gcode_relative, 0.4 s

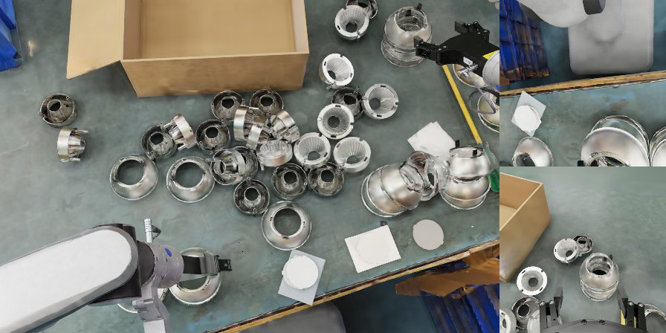R 567 -353 181, 80 17 -58, 23 -97 2, 69. L 264 86 84, 0 -35 -94, 0 94 -35, 8. Camera 174 32 874, 30 -5 -95, -16 -99 0

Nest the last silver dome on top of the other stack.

T2 G91 G1 X0.0 Y1.1 Z-8.9 A0.0 B0.0 C0.0 S0.0
